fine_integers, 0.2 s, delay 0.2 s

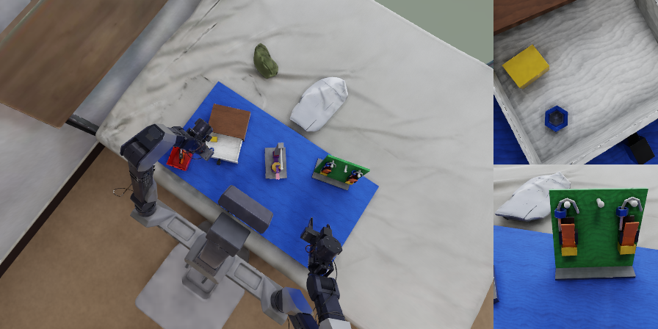R 291 -276 258, 68 13 -72, 19 -98 0, 60. L 294 269 119, 11 -17 -98, -12 -98 16, 46. Camera 208 -14 1204, 13 9 -99, 55 -83 -1
29139,-27645,25788,-28410,-2721,-11347,5968,29354,26943,11938,29631,-1630,1751,4572

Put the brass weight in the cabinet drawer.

29134,-27645,25782,-28410,-2722,-11346,6024,33452,14916,10520,26709,-7641,6122,4622
